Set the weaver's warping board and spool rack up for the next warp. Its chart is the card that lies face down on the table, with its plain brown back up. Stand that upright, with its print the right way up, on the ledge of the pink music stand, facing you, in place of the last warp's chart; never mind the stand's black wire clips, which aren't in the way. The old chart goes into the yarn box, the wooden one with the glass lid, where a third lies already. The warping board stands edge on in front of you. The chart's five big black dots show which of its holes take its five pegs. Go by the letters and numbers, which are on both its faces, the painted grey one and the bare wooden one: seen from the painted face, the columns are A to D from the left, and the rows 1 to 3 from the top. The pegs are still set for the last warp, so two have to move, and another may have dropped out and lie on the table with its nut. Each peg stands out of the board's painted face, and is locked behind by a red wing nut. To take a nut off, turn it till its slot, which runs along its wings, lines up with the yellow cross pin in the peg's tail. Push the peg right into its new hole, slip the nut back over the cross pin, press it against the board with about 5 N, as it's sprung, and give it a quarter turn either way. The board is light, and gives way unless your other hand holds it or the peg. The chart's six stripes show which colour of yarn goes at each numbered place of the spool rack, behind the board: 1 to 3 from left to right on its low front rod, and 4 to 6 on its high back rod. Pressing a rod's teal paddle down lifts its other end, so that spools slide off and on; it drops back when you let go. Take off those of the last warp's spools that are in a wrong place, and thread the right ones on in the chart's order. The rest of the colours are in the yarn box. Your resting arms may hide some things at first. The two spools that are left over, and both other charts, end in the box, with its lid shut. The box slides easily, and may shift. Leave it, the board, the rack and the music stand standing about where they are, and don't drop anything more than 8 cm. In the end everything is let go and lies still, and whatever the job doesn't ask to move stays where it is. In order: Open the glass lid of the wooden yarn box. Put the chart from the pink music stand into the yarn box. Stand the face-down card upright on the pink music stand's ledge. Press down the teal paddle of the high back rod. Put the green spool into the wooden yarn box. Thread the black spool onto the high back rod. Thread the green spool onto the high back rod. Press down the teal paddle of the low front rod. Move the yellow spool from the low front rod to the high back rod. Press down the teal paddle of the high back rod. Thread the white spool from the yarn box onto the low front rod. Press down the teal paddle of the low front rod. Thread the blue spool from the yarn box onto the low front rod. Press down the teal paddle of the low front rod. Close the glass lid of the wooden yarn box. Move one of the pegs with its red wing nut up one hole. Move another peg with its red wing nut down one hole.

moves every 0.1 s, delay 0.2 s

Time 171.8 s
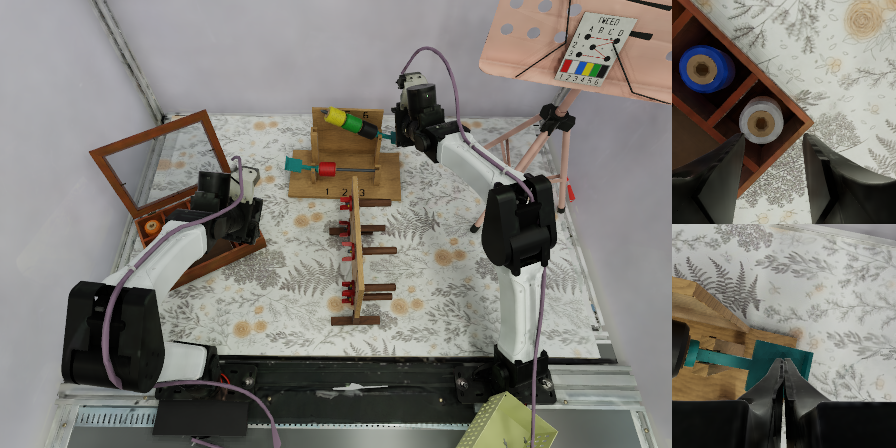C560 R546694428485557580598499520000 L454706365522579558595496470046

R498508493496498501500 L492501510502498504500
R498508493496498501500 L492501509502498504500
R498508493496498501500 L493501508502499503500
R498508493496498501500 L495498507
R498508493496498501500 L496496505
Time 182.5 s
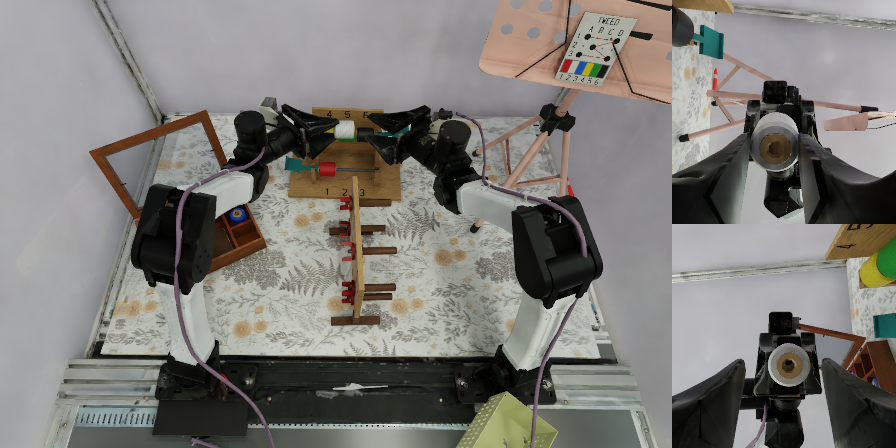C560 R524664406437505578499600493055 L504665407577505563500400508038

R499507501
R499506500
R500505500
R500503499
R500502499
R495504502498502499500
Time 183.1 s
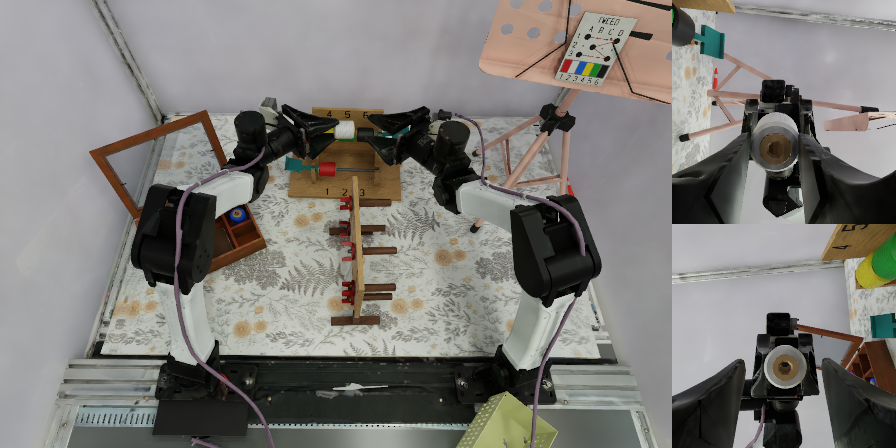C560 R523665407437506578500600492055 L504665407577505563500400508038

R490506504497504499500
R481505504498503499500
R474503503
R472500500500499500500
R475498498501499500500
R486497499
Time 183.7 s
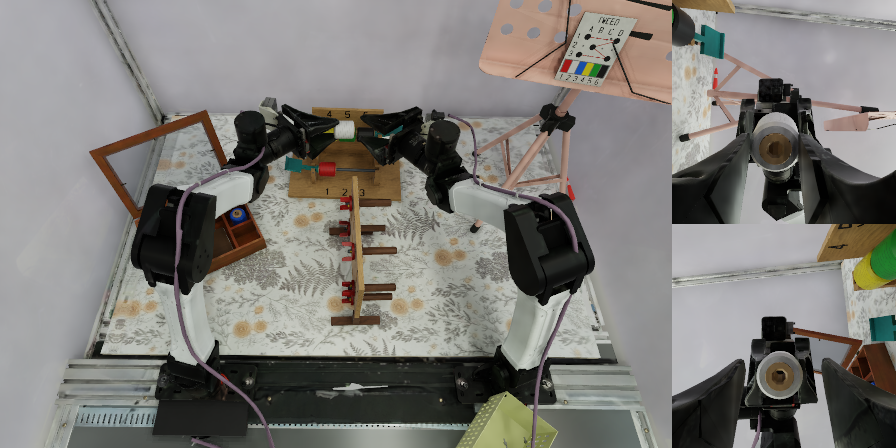C560 R519667408438508578501600491055 L504665407577505563500400508038

R493498500
R497499501
R498499501
R498499501
R498499501
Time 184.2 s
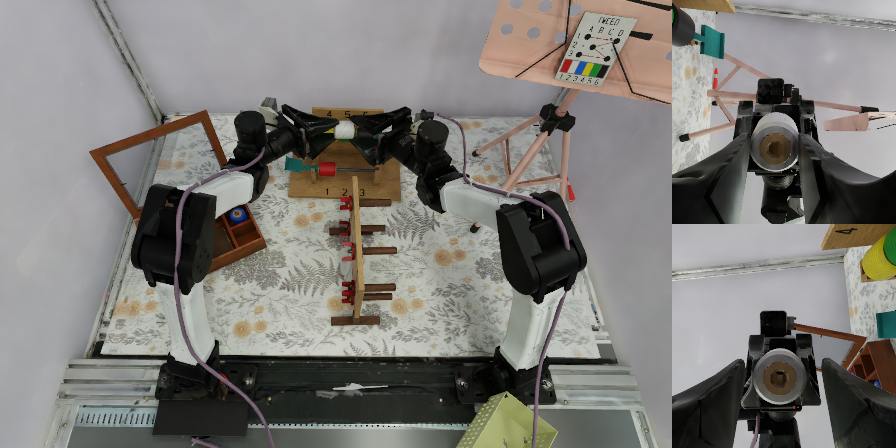C560 R514667407437507577501600491055 L504665407577505563500400508038

R498499500
R498499500
hold
hold
R500500500500500500466
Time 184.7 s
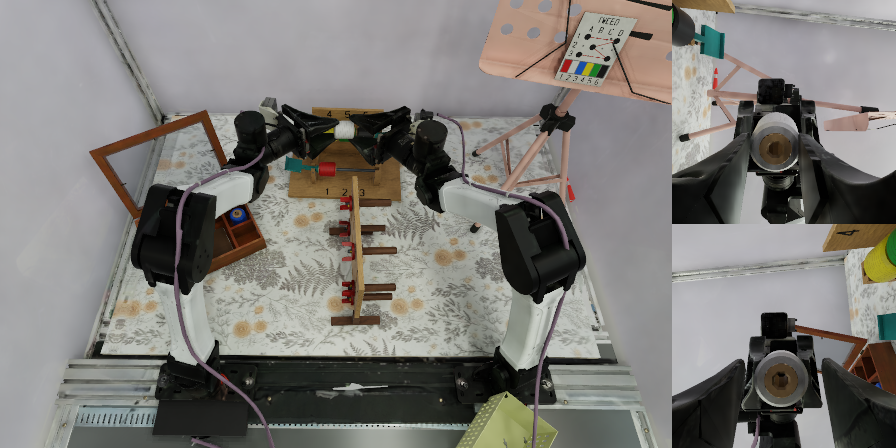C560 R514666408438507578501600491055 L504665407577505563500400508038

R500500500500500500466
R500501500500499500475
R500501500500499500485
R500501500500499500485
R500501500500499500485
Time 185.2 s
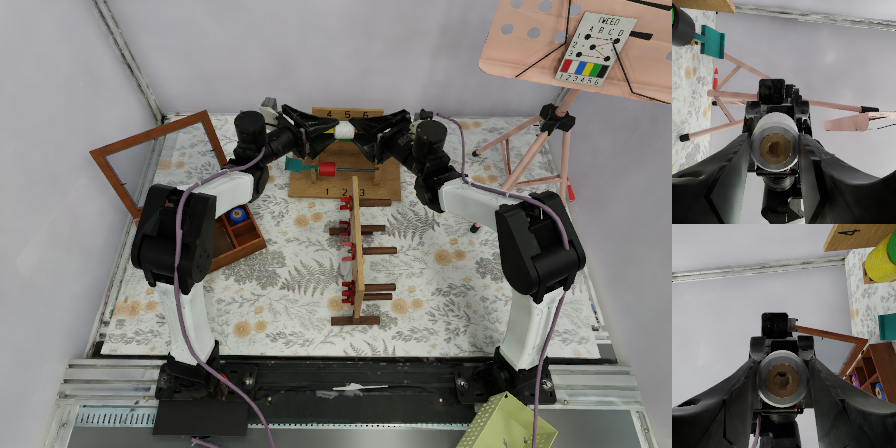C560 R514666408438507578500600492037 L504665407577505564500400508038

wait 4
L500500499500500500517
L500500499500500500517
L500500499500500500516
R500498498
R500495498
R500495498
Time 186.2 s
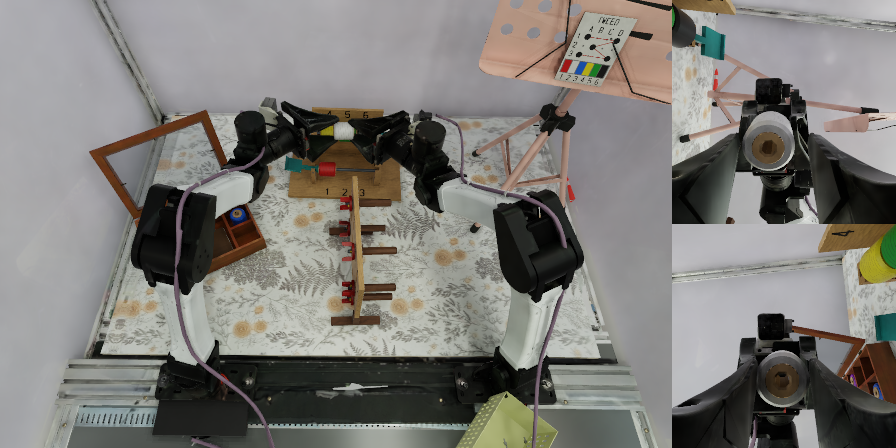C560 R513668408438508578501600491037 L504665407577505564500400508054

R500496498
R501496499 L488507500502500505500
R501496499 L476514501504500510500
R511512496500498491490 L468525508509495520495
R520527493499495482490 L461531516512490528495
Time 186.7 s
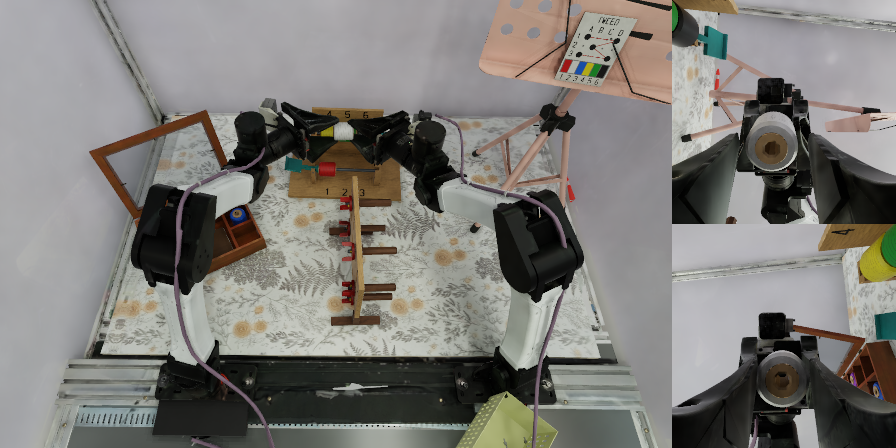C560 R513668408437508578501600491037 L504667406577506564501400508054

R544527500503498473490 L467536518516490537488
R567521508507502467490 L475537517518491543491
R572522511508505467490 L479535514518495547486
R565527509507505468490 L480530513519497550491
R542533502503502474490 L478524512518500551486
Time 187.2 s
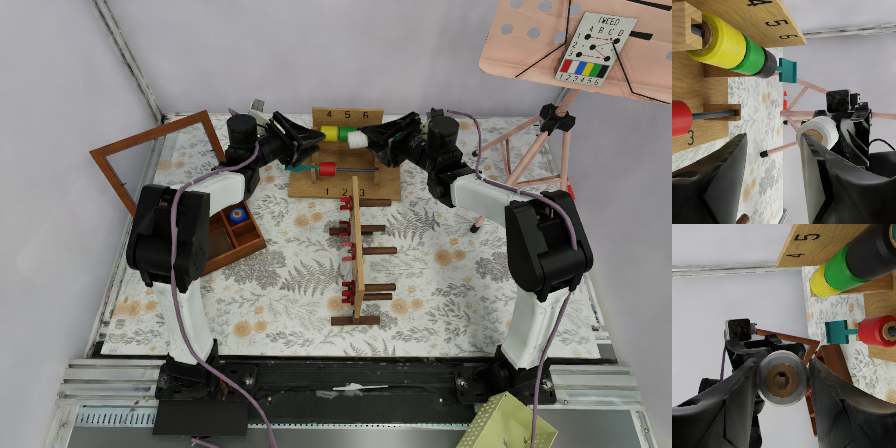C560 R525675410440520577522597492037 L494681410568523570535406497040

R526536498500500480490 L479519509518503552491
R515527495499500487490 L477516505516506553485
R511519496499501492490 L473515503514508553491
R510515497498501495490 L472509502512510551486
R509513498498502497490 L472503501510512548492
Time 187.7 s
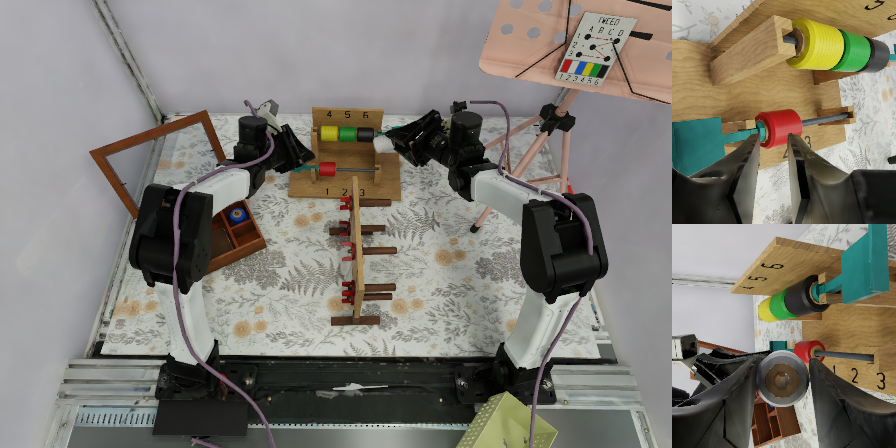C560 R537680412447529579544590497037 L487697412550546574580443481020

R509511498498502497490 L477495501509511541486
R509511498498502497490 L482490501508510534492
R509511498498502497490 L488487502506508524500
R508510499498502498490 L492484503505505517500
R505506499 L493483503504502510500
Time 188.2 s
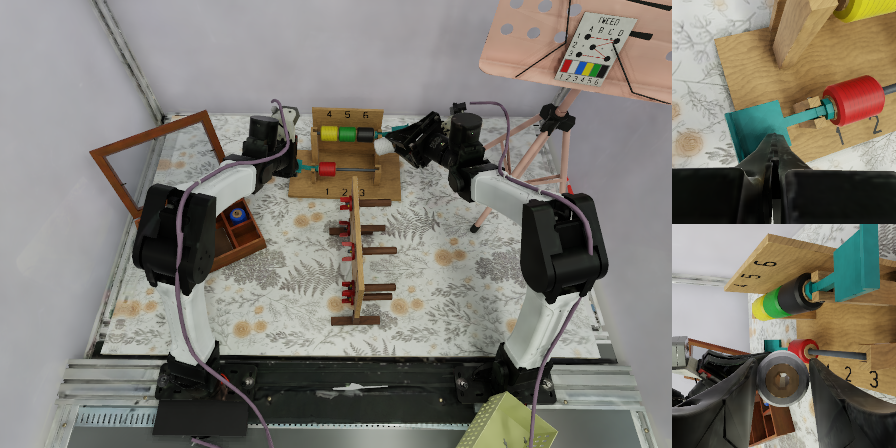C560 R538682411447530579545589496037 L480703410535560572593488465000

R503501500 L495483504503500505500
L496483504503499503500
R500498500 L496483504503499502500
R500498500 L498485507505499501500
R500498500 L499488511507498500500
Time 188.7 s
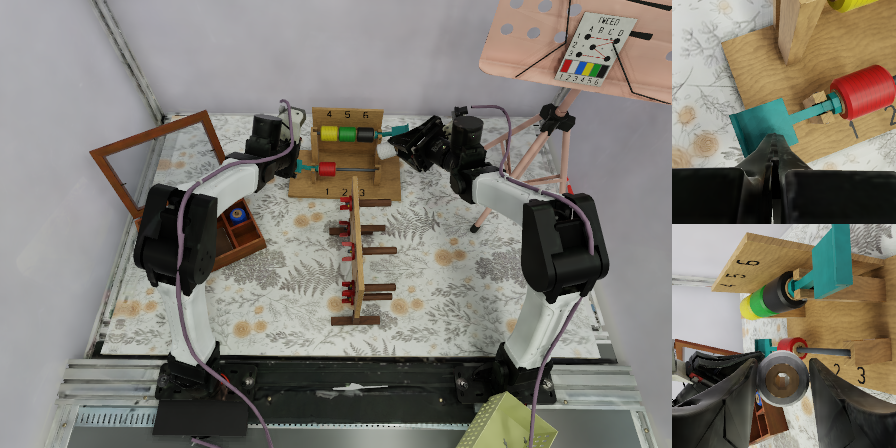C560 R540684411448533579547588494037 L479703410533562572592497461000

R500498500 L499497511507498500500
R499497500 L499506510506498500500
R500497500 L499518505503499501500
R500497500 L498526503
R499497500 L498529500498499502500
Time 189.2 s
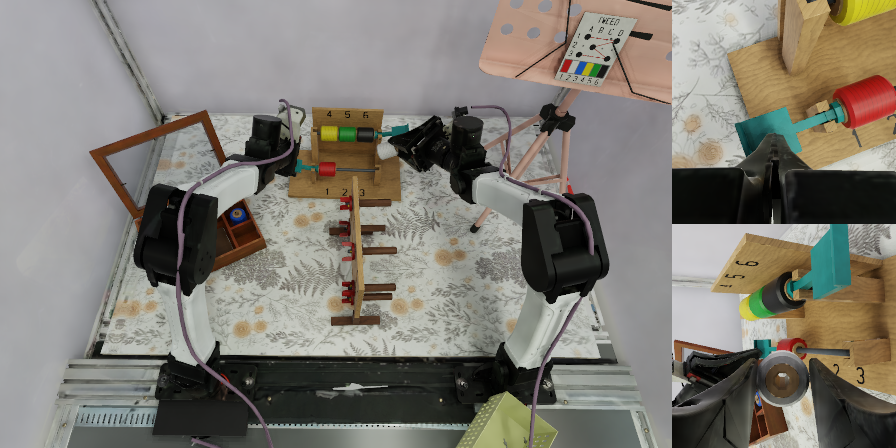C560 R540685411448533579547588494037 L479702412533558575592499461000

R499498500 L497534495495499502500
R499497500 L496531494494499503500
R499498500 L496527493494499503500
R500497500 L496523493494499503500
R500498500 L497521493494499502500
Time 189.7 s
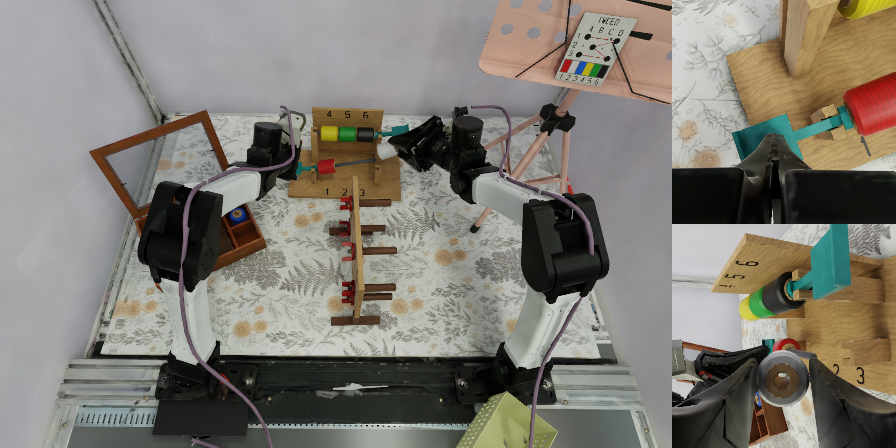C560 R540685411448533579547588494037 L479706413533556576592499461000

R500498500 L497520493494499502500
L496520493494499502500
L497519493494499502500
L497516493495499502500
L497513493495500502500
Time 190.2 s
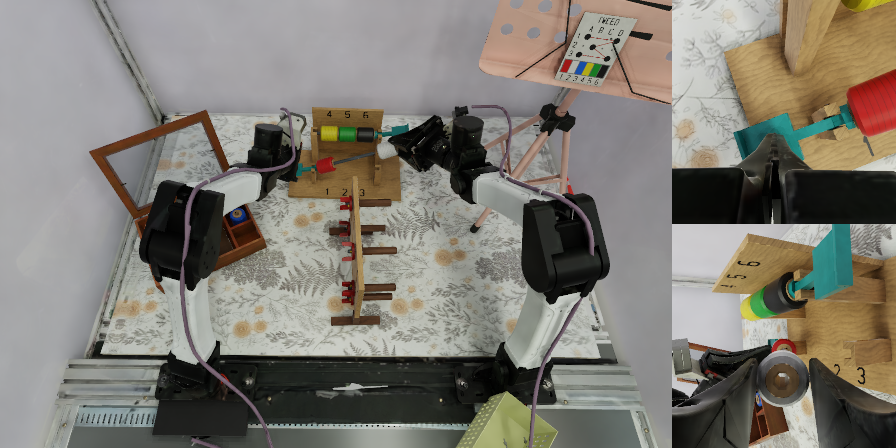C560 R540684411448533579547588494037 L479708413532556576592499461000

L497513493495500502500
R498499504502502500490 L496513493494500502500
R497499508503505499490 L495513493494500502500
R493502507503504499490 L495511494494500502500
R489504505502502499490 L496510495495500502500
R488505503 L497510495495500502500
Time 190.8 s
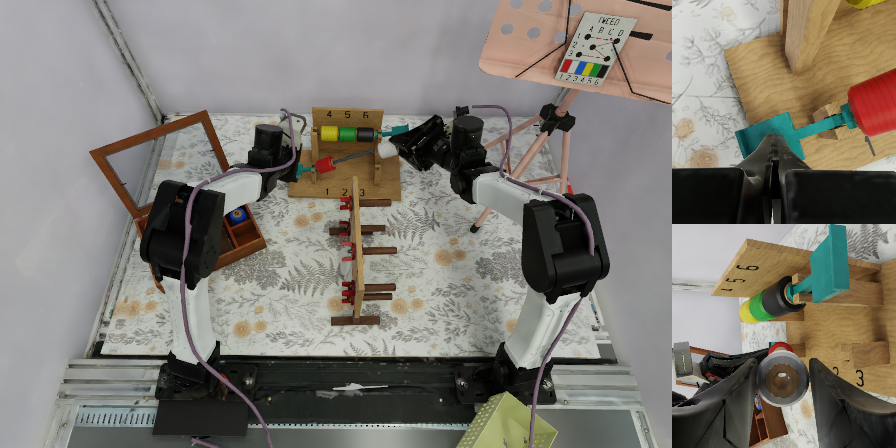C560 R541684412451532581547588494037 L479708413532557576592499461000

R488505502 L498510494495500502500
R491505502 L497510495495500502500
R493506503 L497510495495500502500
R493505503 L496510495495500502500
R493505503 L497510495495500502500
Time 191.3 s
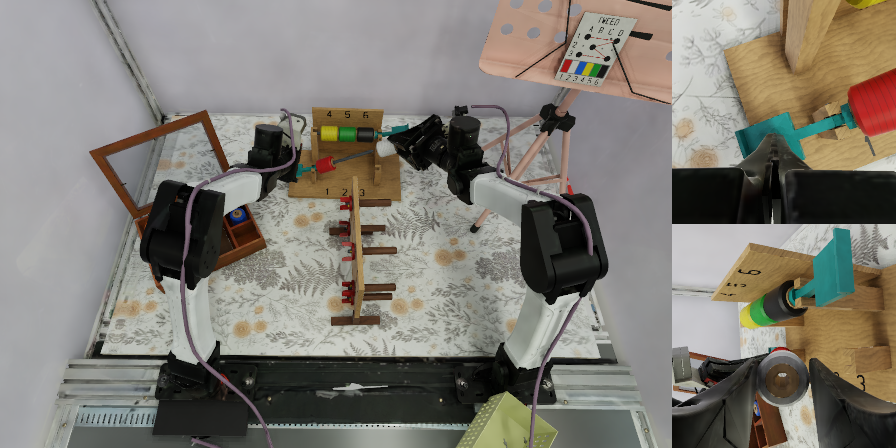C560 R540684412452532582548587494037 L479708413532557576592499461000

R493506502 L497510495495500502500
R495507503 L497510495495500502500
R498507503 L497510495495500502500
R500505502 L497510495495500502500
L497510495495500502500
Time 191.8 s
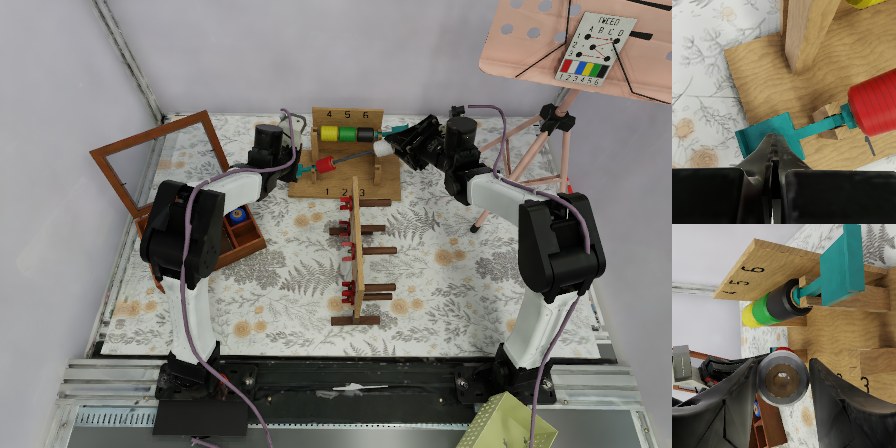C560 R538685412451531582548588495037 L479708413532557576592499461000

R500496502 L496510495495500502500
R500496501 L496510495495500502500
R500496501 L497510495495500502500
R500496501 L497510495495500502500
R500496501 L497510494495500502500
R500496501 L497510495495500502500
R500498500 L497510495495500502500
L497510495495500502500
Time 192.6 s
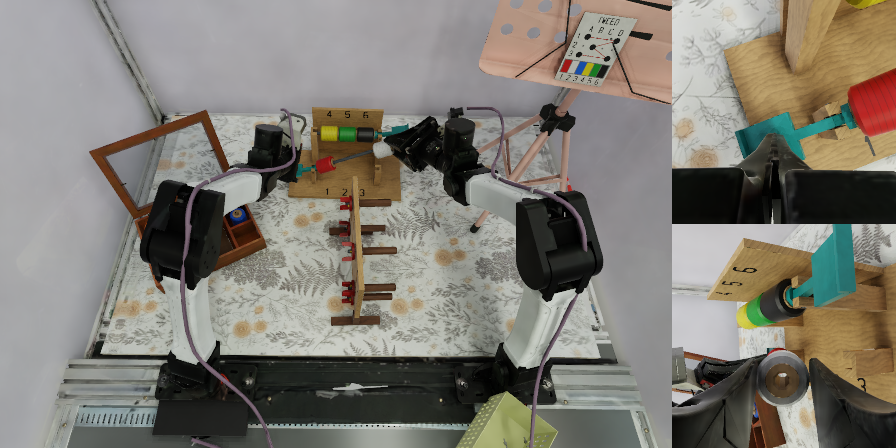C560 R538686413452532582548588494037 L479708413532557576592499461000

L496510495495500502500
L497510495495500502500
R499500501 L497510495495500502500
R497500502501501501490 L497510495495500502500
R494501502 L497510495495500502500
R490503502 L497510495495500502500
R488507500500499500490 L497510495495500502500
R487510499499498499490 L497510495495500502500
R490509499 L497510495495500502500
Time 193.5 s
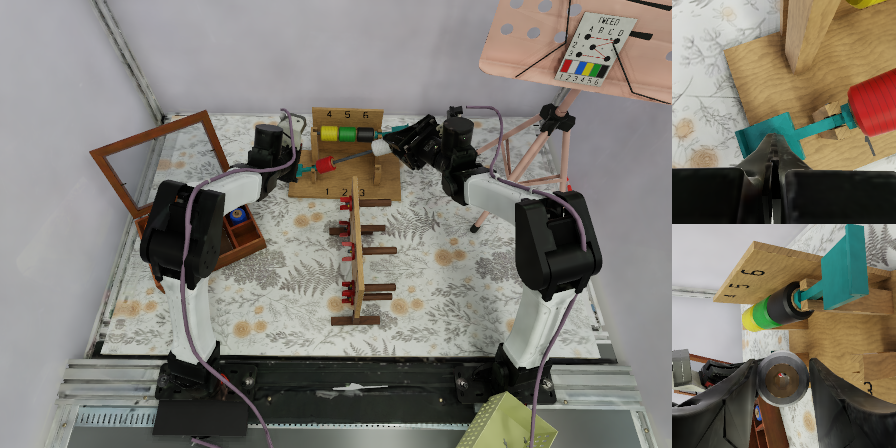C560 R537685413452530582547588495037 L479708413532557576592499461000

R492506499 L497510495495500502500
R496504500 L496510495495500502500
R498503500 L497510495495500502500
R498503500 L497510495495500502500
R498503500 L497510495495500502500
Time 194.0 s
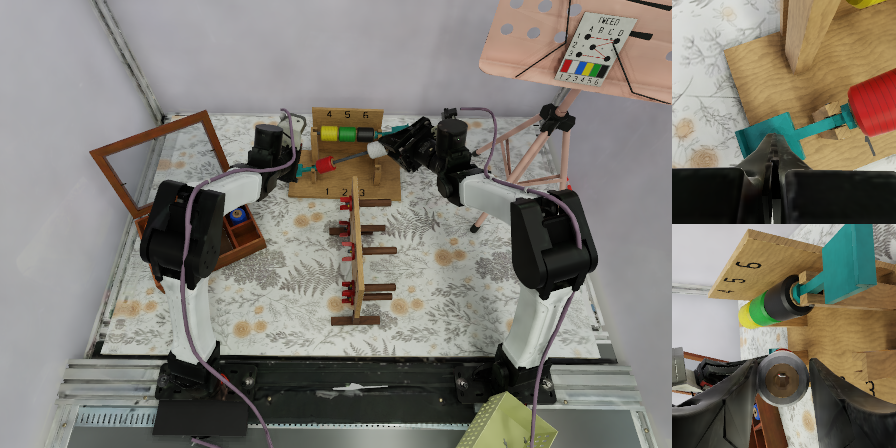C560 R534686413452531582548588495037 L479708413532557576592499461000

R499502500 L497510495495500502500
L497510495495500502500
L497510495495500502500
L497510495495500502500
R496501501500501501490 L496510495495500502500
R492502503501502501490 L496510495495500502500
R488505502501501501490 L497510495495500502500
R486507501500500500490 L497510494495500502500
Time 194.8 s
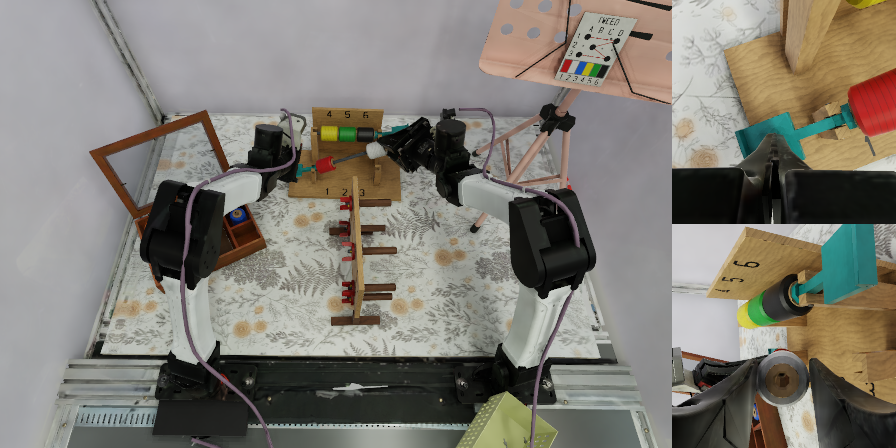C560 R533687413451531582548588495037 L479708413532557576592499461000

R491504500499500500514 L497510495495500502500
R496503500499500500513 L497510495495500502500
R506499496498499500512 L497510495495500502500
R513498492497498499500 L497510495495500502500
R519494492498499500500 L497510495495500502500
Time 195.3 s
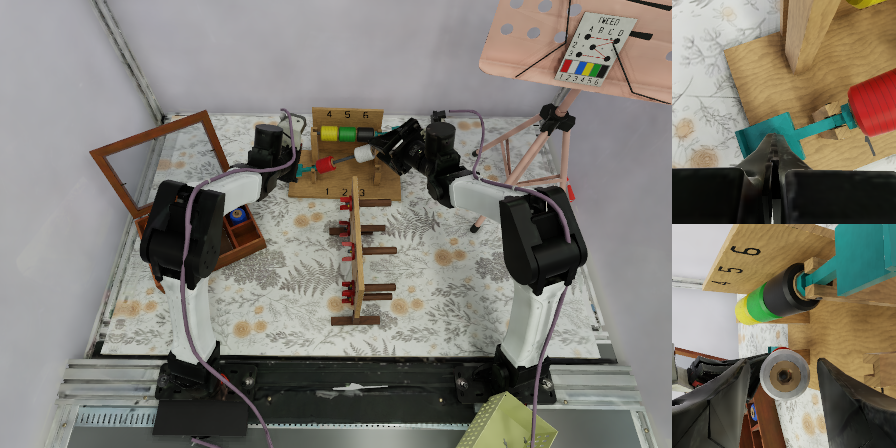C560 R529689413450531581548588496049 L479708413532557576592499461000

R522491491 L497510495495500502500
R522490493499501500500 L497510495495500502500
R517491492 L497510495495500502500
R510494490 L496507491493500503500
R507498489 L495505488491500503500
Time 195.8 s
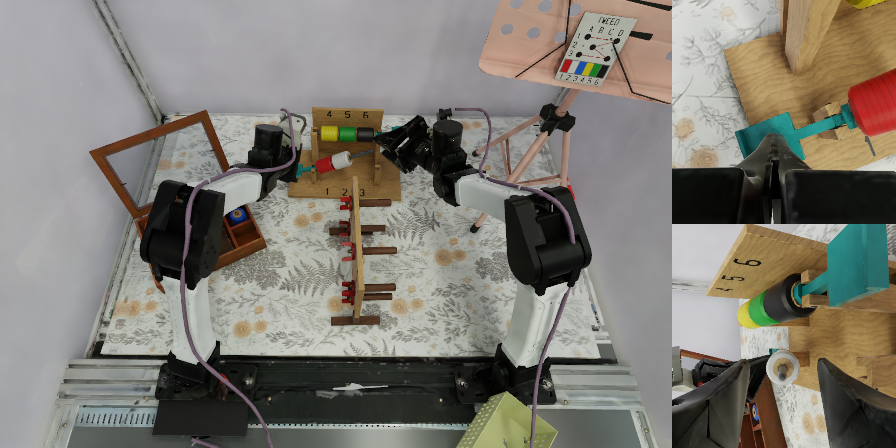C560 R532687414450530581547588497049 L479708413532557576592499461000

R508499489 L494499486490500503500
R507499489 L493494485490500503500
R508499489 L493487482489501504500
R507499491 L494479479488502505500
R506499495 L484466471489502505515
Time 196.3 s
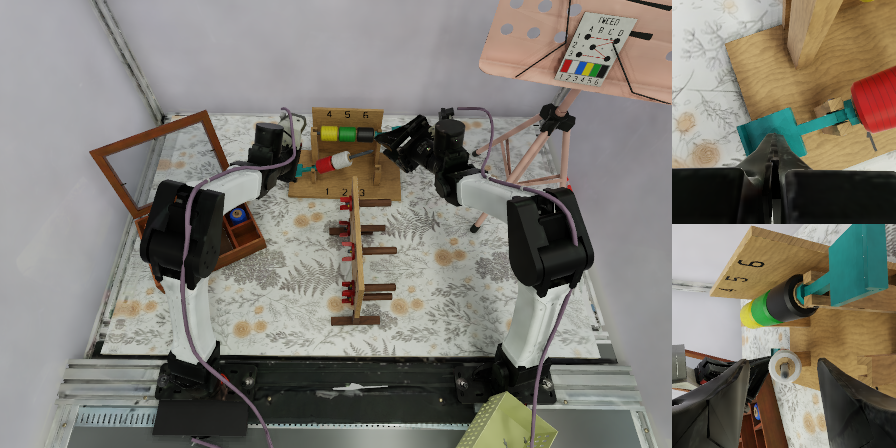C560 R533687413450530581547588496049 L478709412530560574593500462000

R503501498 L474453465490501504515
R501504498 L460444460495500503534
R500505499 L450432464502499501522
R500503500 L440442464505498499521
L437459463504497499507
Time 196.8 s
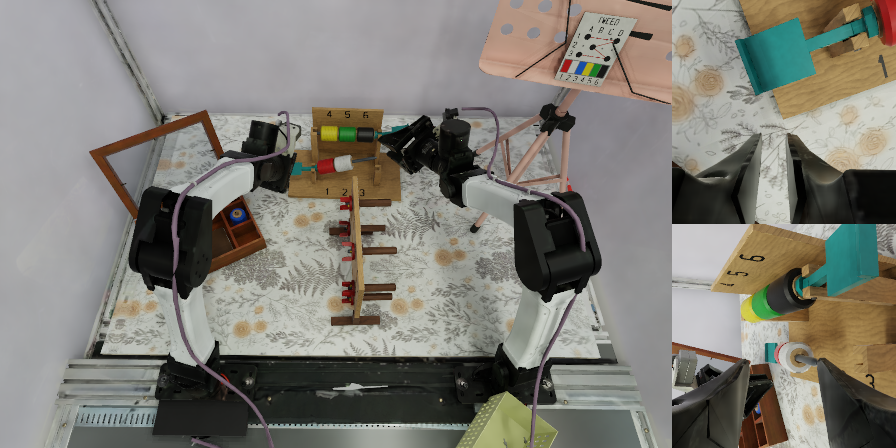C560 R535686411450531581548588496049 L469707398523578558593500462027

L445477470506496498508
L454484480508496498500
L475490493510498497500
L490491506512500497500
L500491513512502497500
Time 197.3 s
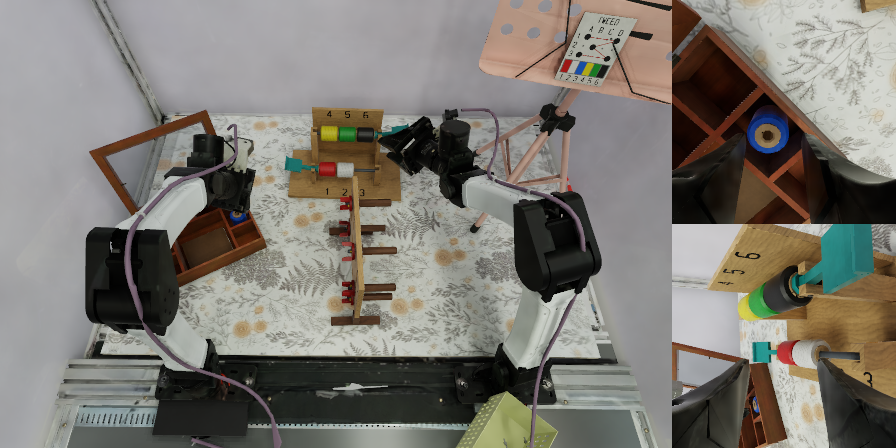C560 R535686411450532580548588495049 L445706381515583554596500472044

L503491514512502497500
L503484517512502497500
L503481518512502497500
L502481515510502497500
L502482515510502497500
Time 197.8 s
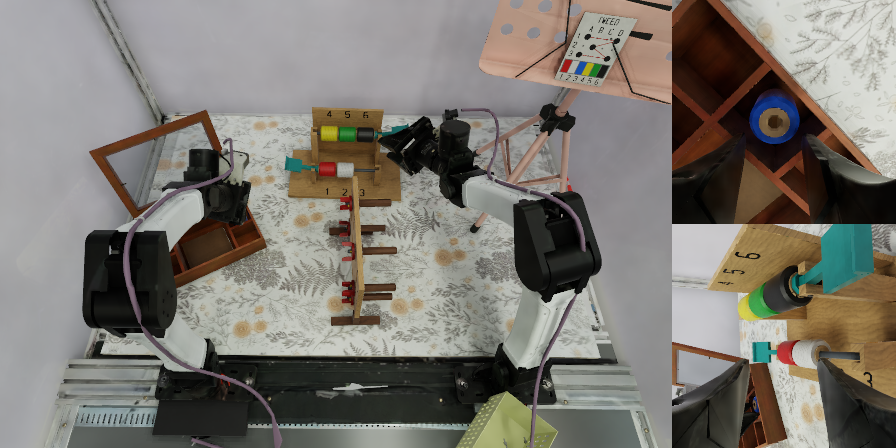C560 R535686411450532580548588495049 L443711378515583553596500472044

L502482514509501497500
L502482514509501497500
L502482513508501497500
L501482512508501498500
L500483510507500499500
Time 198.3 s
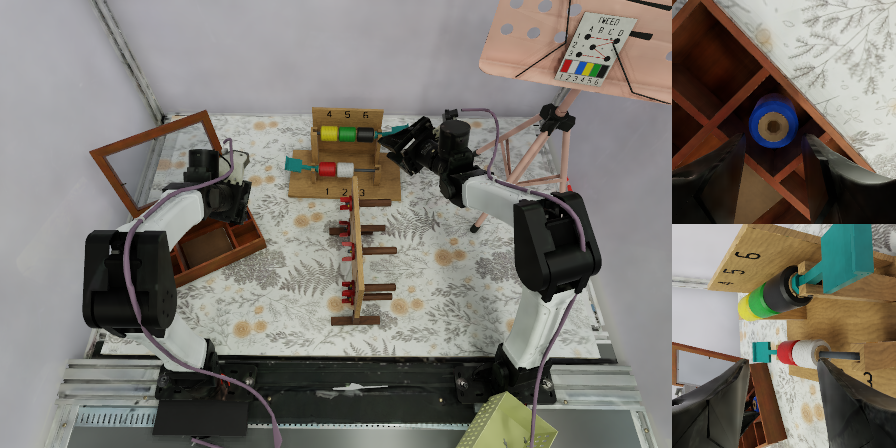C560 R535686411450532580548588495049 L444711379517582555596500472044

L500485508506500499500
L500488506504500500500
L500493504
L499497502
L499498502
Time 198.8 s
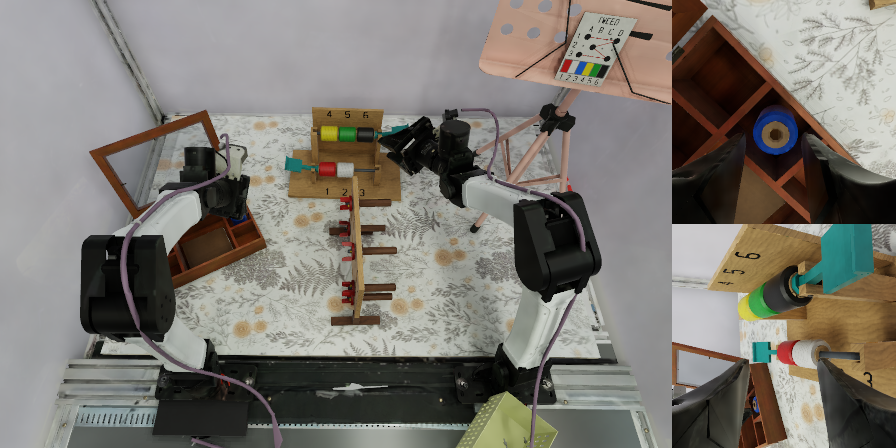C560 R535686411450532580548588495049 L444707381519578559596499471044

L500498502
L500498502
L500499502
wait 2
L500502498
L500503498
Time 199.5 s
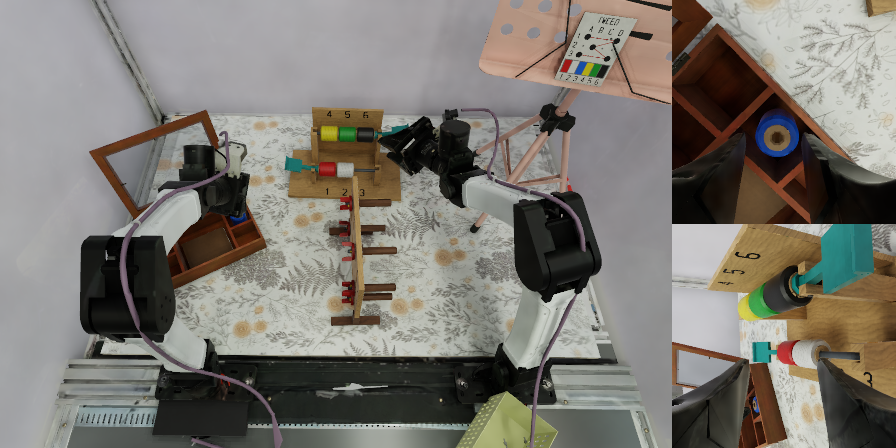C560 R535686411450532580548588495049 L444706382519577561596500471044

L499503498
L499502499
L500502499
L500502499
hold
hold
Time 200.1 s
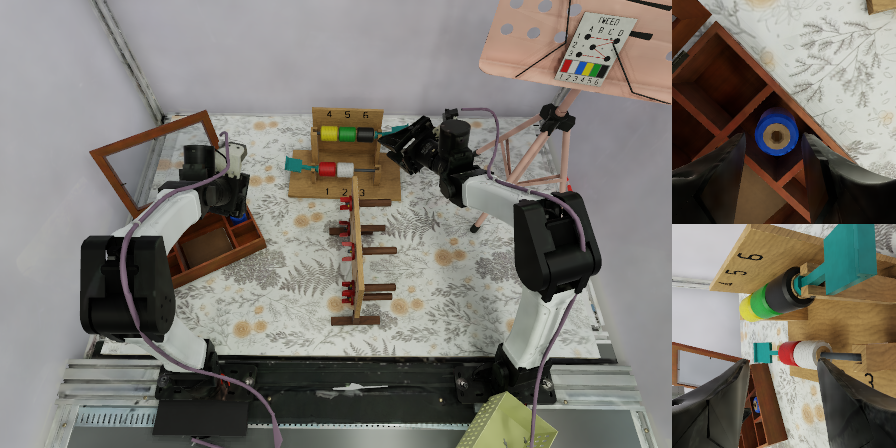C560 R535686411450531581548588496049 L444706382518578560596500471044

L501503502502501500500
L501505504503502500500
L501510503503502500500
L501515500
L501520495499501500500
L501525490496501499500
L501521491496501499500
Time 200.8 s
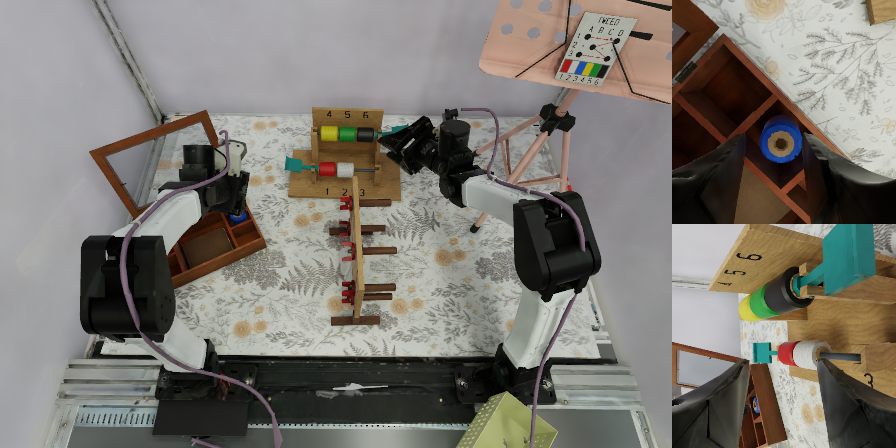C560 R535686411450531581548588495049 L444706383518576563596501471044

L501518492497501499500
L501515493
L501514494
L501514494
L501514493
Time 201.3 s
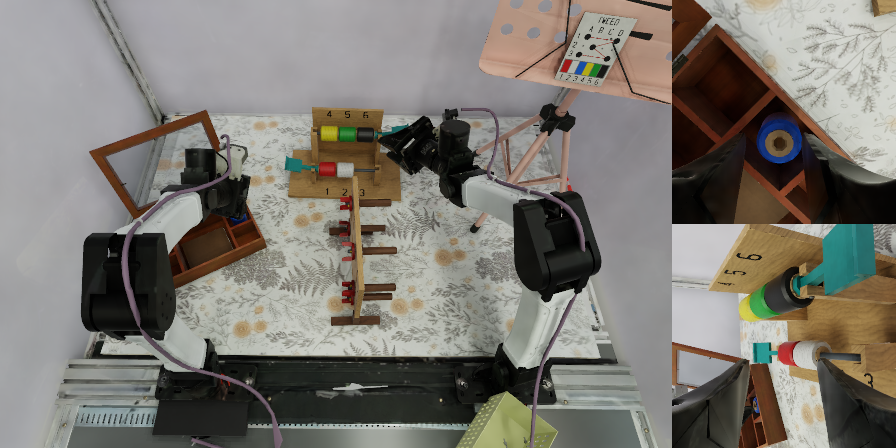C560 R535686411450531581548588495049 L444708382518577561596501471044

L501512494
L501507496
hold
hold
hold
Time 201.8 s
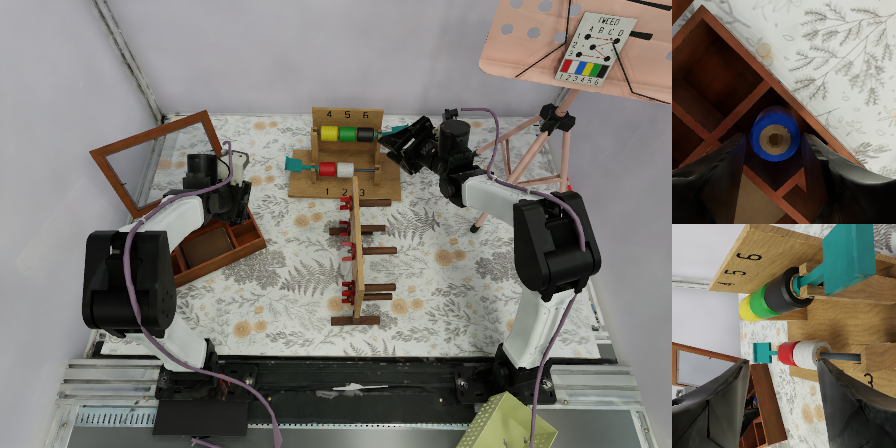C560 R535686411450531581548588495049 L444712381519578560595500470044

hold
L499500502
L499501504501500500500
L499502504501500500496
L499502505
L500505501500500500495
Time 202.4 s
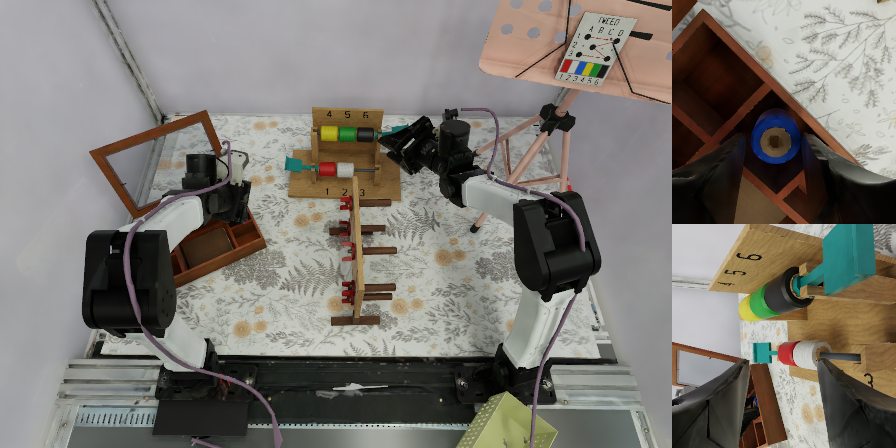C560 R535686411450531581548588495049 L444712381519577560595500470044

L500508498499500500500
L500507497
L500505498
L500502500
hold
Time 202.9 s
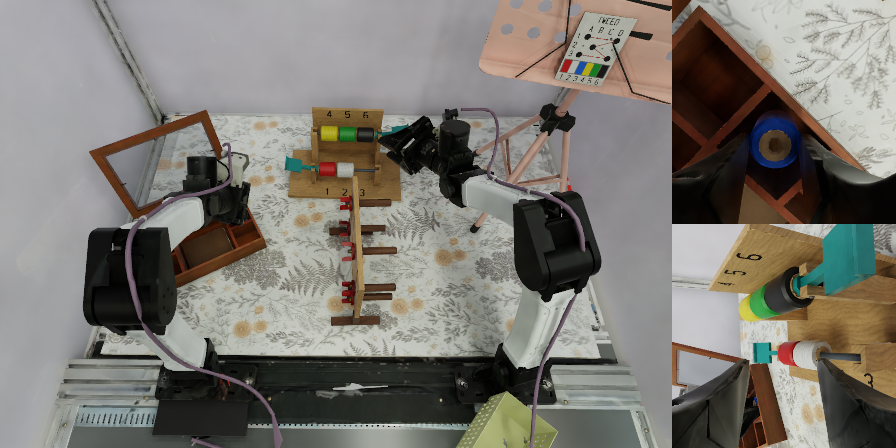C560 R535686411450531581548588495049 L444714381520578560595499470039

hold
hold
hold
L500500500499499501482
L500500500500499501482
L499500500500499501484
